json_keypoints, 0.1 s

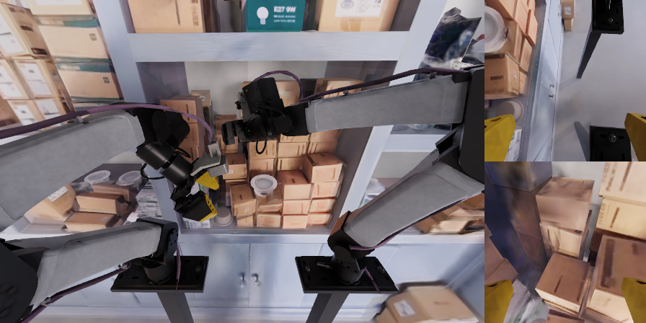R 300 26 367, 85 35 -39, 39 -92 2, 94. L 87 97 277, 5 -63 -77, -100 -8 0, 93. Camera -240 22 564, 87 1 -49, 1 -100 0
{"right": {"points": [197.5, -16.5, 413.9, 277.5, 78.1, 366.3, 321.9, -26.3, 368.6]}, "left": {"points": [81.3, 172.7, 369.8, 30.6, 92.0, 277.5, 143.5, 101.2, 276.9]}}

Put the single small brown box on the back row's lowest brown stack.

{"right": {"points": [196.8, -16.3, 419.4, 276.0, 81.0, 375.6, 322.5, -23.5, 376.7]}, "left": {"points": [81.3, 172.8, 369.7, 30.0, 92.0, 277.4, 144.1, 101.4, 276.8]}}
